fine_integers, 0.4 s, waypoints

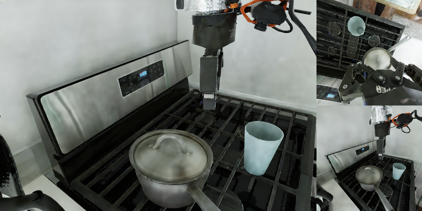R 467 9 308, -6 -2 -100, -26 96 0, 88. Camera 334 387 502, 52 -72 -47, -82 -57 -4
46709,948,30775,4102,-30516,126,8768

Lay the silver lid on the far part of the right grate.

53818,6294,26860,6090,-30793,-13,8769
